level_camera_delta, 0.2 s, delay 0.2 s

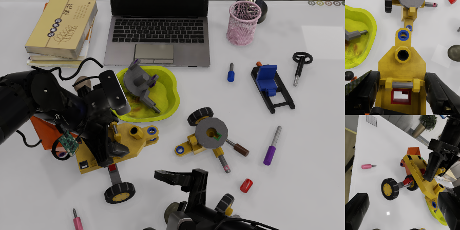R -26 575 207, -80 35 49, 19 -61 76, 87. L -109 579 348, 44 88 20, 35 4 -94, 54. Camera 726, 0 83 56, 100 0 0

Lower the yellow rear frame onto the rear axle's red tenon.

R500500500500500500501 L501508488496502499459
